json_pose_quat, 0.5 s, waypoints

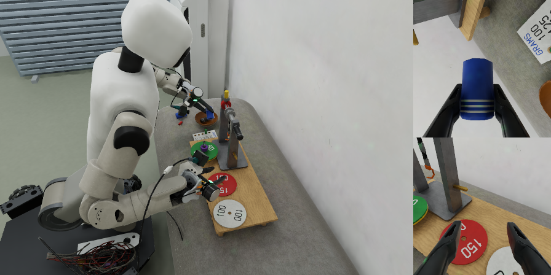R 211 -180 203, 84 47 -28, 49 -87 0, 46. L 298 211 132, 66 -51 -56, -24 56 -79, 28. Camera 41 -712 827, 19 73 -66, 97 -25 0
{"right": {"position": [0.211, -0.180, 0.203], "rotation": [0.151, -0.775, -0.202, -0.580], "gripper": 0.046}, "left": {"position": [0.298, 0.211, 0.132], "rotation": [0.268, -0.265, 0.843, -0.384], "gripper": 0.028}}

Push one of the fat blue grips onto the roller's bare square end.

{"right": {"rotation": [0.151, -0.774, -0.202, -0.580]}, "left": {"position": [0.324, 0.198, 0.246], "rotation": [0.240, -0.268, 0.684, -0.635], "gripper": 0.000}}
